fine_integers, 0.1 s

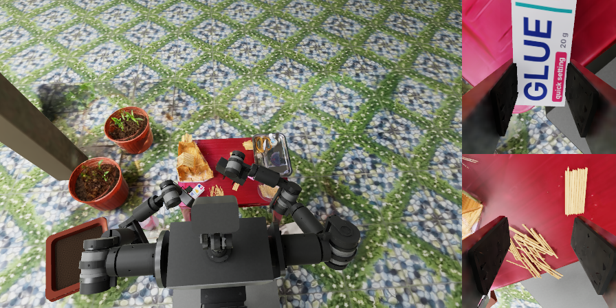R 416 -49 94, 9 13 -99, -55 -82 -16, 48. L 343 170 44, 16 -15 -98, -69 -72 0, 32. Camera -115 -25 1266, 51 -3 -86, -6 -100 0
41595,-4914,9370,-28605,8668,-773,4773,34323,16952,4384,28208,-11362,3120,3204

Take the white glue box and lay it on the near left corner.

41402,-2190,8468,-29737,4717,-2700,4698,34312,16934,2784,28155,-11425,3169,2999
